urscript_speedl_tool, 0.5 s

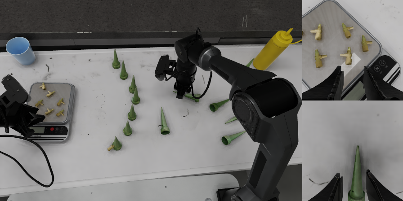R 169 668 382, 11 99 -1, 31 -2 95, 30. L -281 637 255, 42 82 38, 71 -4 -70, 26. Camera 718, 8 89 44, 100 -9 0

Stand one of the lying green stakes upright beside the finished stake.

speedl(in_tool([0.000, 0.003, 0.001, 0.00, 0.00, 0.00]), a=5) # right
rq_move(178) # right
speedl(in_tool([-0.001, -0.002, 0.001, 0.00, -0.01, 0.00]), a=5) # left
rq_move(191) # left
